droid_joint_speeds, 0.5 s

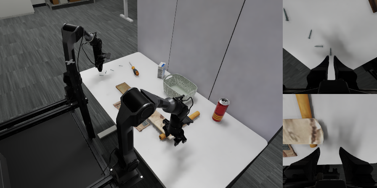R joints 0 92 -48 -1 50 0, 259 -307 72, -1 1 -100, -1 -100 -1, 56. L joints 34 100 -53 -2 47 78, 243 464 58, -1 0 -100, -63 -78 0, 13. Camera -171 -643 840, 43 61 -67, 82 -58 1

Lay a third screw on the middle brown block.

[0.00, 0.00, 0.00, 0.00, 0.00, 0.00, 0.44, -0.01, 0.11, 0.06, -0.01, -0.18, -0.01, 0.79]
